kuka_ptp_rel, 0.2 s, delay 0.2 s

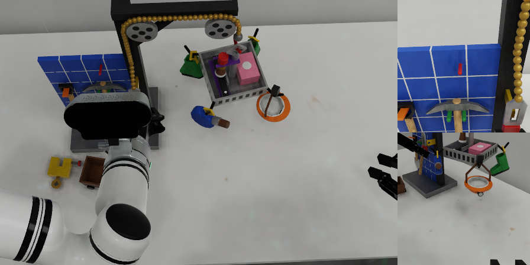R joints 18 55 11 88 45 33 -170, 307 -241 143, 56 59 -58, 73 -68 0, 21. L joints -56 -97 -7 -97 2 78 60, 431 134 139, 78 0 -63, -1 -100 -1, 15. Camera 102 53 794, 39 -2 -92, -6 -100 0

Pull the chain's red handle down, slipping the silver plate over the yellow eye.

R: GRIP(20.8)
L: PTP_REL {A1 0.06, A2 0.03, A3 -0.01, A4 -0.14, A5 0.08, A6 0.10, A7 0.02}
L: GRIP(0.0)
